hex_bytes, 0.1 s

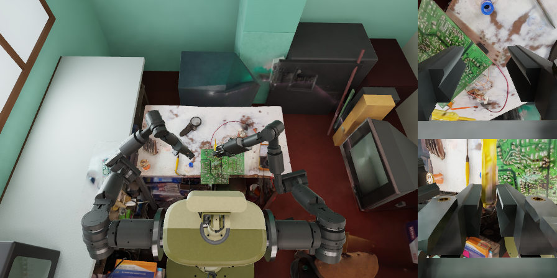R 57 1166 570, -57 81 13, 82 58 -3, 14. L -92 1182 591, 27 94 22, -64 1 77, 42. Camera 1375, 1 87 49, 100 -1 0

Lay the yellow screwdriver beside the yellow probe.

800800800800800800EAF800800800800800800738
